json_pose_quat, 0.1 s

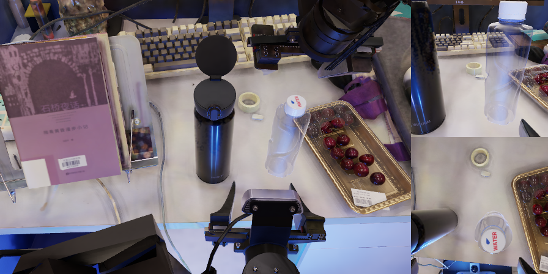R 359 -152 246, 41 9 -91, -6 -99 -12, 79. L 266 -101 91, 98 -18 -3, -18 -98 0, 87. Camera -31 30 612, 62 -9 -78, -15 -99 0
{"right": {"position": [0.359, -0.152, 0.246], "rotation": [0.053, -0.976, 0.040, -0.209], "gripper": 0.079}, "left": {"position": [0.266, -0.101, 0.091], "rotation": [0.064, 0.713, -0.066, 0.695], "gripper": 0.087}}

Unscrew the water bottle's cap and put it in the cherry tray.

{"right": {"position": [0.348, -0.174, 0.226], "rotation": [0.041, -0.984, -0.079, -0.152], "gripper": 0.077}, "left": {"position": [0.260, -0.137, 0.083], "rotation": [0.061, 0.726, -0.086, 0.680]}}
